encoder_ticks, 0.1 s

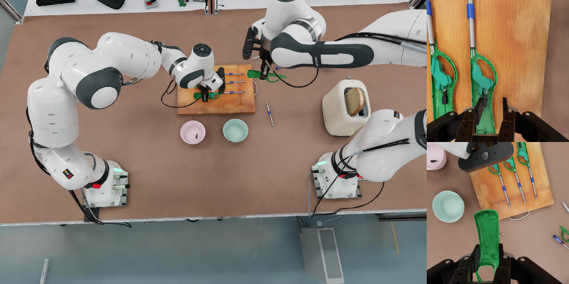R joints 63 -11 -18 -130 -3 119 -27, 343 -190 277, -1 0 -100, 96 -28 -1, 32. L joints -48 31 -4 -114 5 144 35, 384 56 35, 0 0 -100, -100 0 0, 34. Camera -230 25 1098, 33 0 -94, -4 -100 -1
2768,1923,1838,564,2015,3404,1743,32,1498,2406,2005,749,2100,3691,2449,34

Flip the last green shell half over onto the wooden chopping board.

2768,1923,1838,564,2015,3404,1743,0,1499,2399,2004,744,2100,3690,2450,34
